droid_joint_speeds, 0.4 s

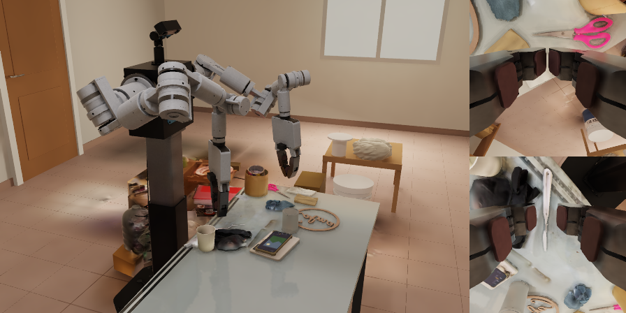R joints -150 -73 -34 105 -65 62 -147, 342 -204 80, -1 0 -100, -61 79 1, 41. L joints -150 -85 145 -79 136 -110 -107, 525 219 95, 10 6 -99, -78 63 -4, 19. Camera 939 -1681 895, -32 88 -34, 94 34 0

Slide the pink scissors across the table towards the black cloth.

[0.00, 0.00, 0.00, 0.00, 0.00, 0.00, 0.00, 0.60, 0.11, -0.11, -0.01, -0.02, 0.24, -0.06, 0.07, 0.80]
